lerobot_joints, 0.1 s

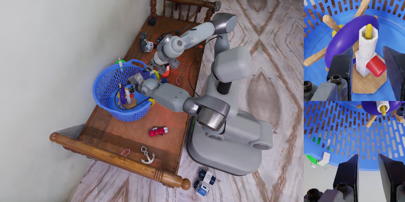R joints -82 -83 89 82 33 22 -77, 488 27 450, 57 -8 -82, 15 99 1, 18. L joints 80 69 -51 -106 -152 21 0, 581 92 306, 63 -32 -71, -45 -89 0, 26. Camera 241 638 1180, 16 -49 -86, -95 -31 0
{"right_j1.pos": -81.7, "right_j2.pos": -83.5, "right_j3.pos": 88.5, "right_j4.pos": 81.7, "right_j5.pos": 33.2, "right_j6.pos": 22.0, "right_j7.pos": -76.8, "right_grip.pos": 18, "left_j1.pos": 79.8, "left_j2.pos": 69.3, "left_j3.pos": -50.5, "left_j4.pos": -105.7, "left_j5.pos": -152.2, "left_j6.pos": 21.4, "left_j7.pos": -0.3, "left_grip.pos": 26}

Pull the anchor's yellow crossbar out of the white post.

{"right_j1.pos": -81.7, "right_j2.pos": -83.5, "right_j3.pos": 88.5, "right_j4.pos": 81.7, "right_j5.pos": 33.3, "right_j6.pos": 22.0, "right_j7.pos": -76.8, "right_grip.pos": 18, "left_j1.pos": 81.5, "left_j2.pos": 68.8, "left_j3.pos": -52.0, "left_j4.pos": -104.7, "left_j5.pos": -151.6, "left_j6.pos": 21.8, "left_j7.pos": -0.7, "left_grip.pos": 26}
